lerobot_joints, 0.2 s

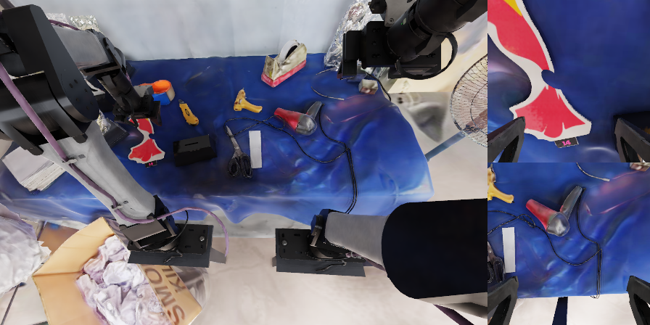R joints -13 74 90 -78 -6 -11, 276 -234 310, 47 0 -88, 0 -100 0, 90. L joints 22 109 80 -58 1 17, 336 326 86, 5 1 -100, 9 -100 0, 73. Camera -59 -25 552, 48 6 -87, 5 -100 -4
{"right_j1.pos": -12.7, "right_j2.pos": 74.2, "right_j3.pos": 89.9, "right_j4.pos": -78.3, "right_j5.pos": -5.9, "right_j6.pos": -11.3, "right_grip.pos": 100, "left_j1.pos": 22.2, "left_j2.pos": 109.3, "left_j3.pos": 80.0, "left_j4.pos": -57.9, "left_j5.pos": 0.8, "left_j6.pos": 17.4, "left_grip.pos": 81}

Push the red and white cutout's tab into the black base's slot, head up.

{"right_j1.pos": -12.7, "right_j2.pos": 74.2, "right_j3.pos": 89.9, "right_j4.pos": -78.3, "right_j5.pos": -5.9, "right_j6.pos": -11.3, "right_grip.pos": 100, "left_j1.pos": 25.8, "left_j2.pos": 113.3, "left_j3.pos": 83.1, "left_j4.pos": -54.9, "left_j5.pos": 0.7, "left_j6.pos": 6.6, "left_grip.pos": 83}
